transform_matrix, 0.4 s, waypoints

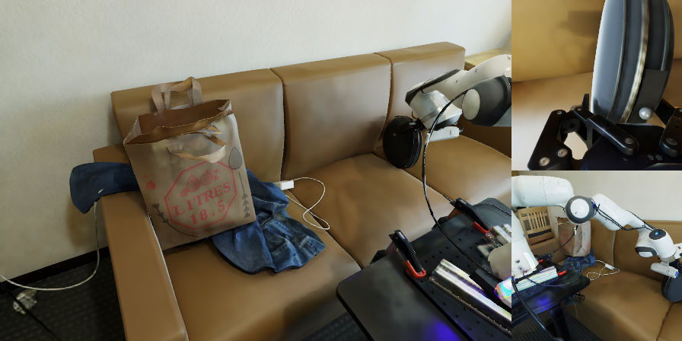R 627 -548 123, 51 -25 -82, 30 95 -10, 82. Camera 32 617 802, 64 -39 -67, -47 -88 6
matrix: -0.802 0.302 0.515 0.627 0.198 0.948 -0.248 -0.548 -0.563 -0.097 -0.821 0.123; gripper: 0.082

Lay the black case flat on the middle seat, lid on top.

matrix: -0.812 0.308 0.496 0.619 0.219 0.948 -0.231 -0.551 -0.541 -0.078 -0.837 0.116; gripper: 0.035
